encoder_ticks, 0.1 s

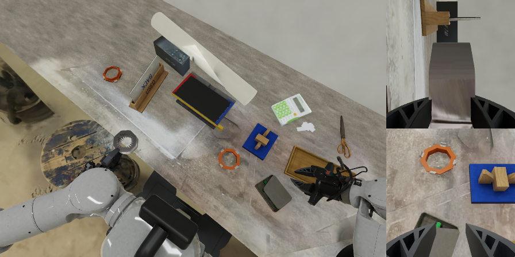R joints 21 -16 -12 -89 39 18 88, 401 -272 206, 1 58 -82, 100 -2 0, 29. L joints 10 57 75 -119 -127 -5 -69, 120 359 67, 100 3 0, 0 0 100, 37. Camera 119 -26 954, 28 20 -94, 57 -82 0
2288,1866,1910,1039,2497,2251,3049,29,2164,2697,2902,693,602,1997,1268,37

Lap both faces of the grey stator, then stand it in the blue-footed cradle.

2288,1866,1910,1039,2497,2251,3049,30,2162,2697,2901,691,602,1997,1265,0
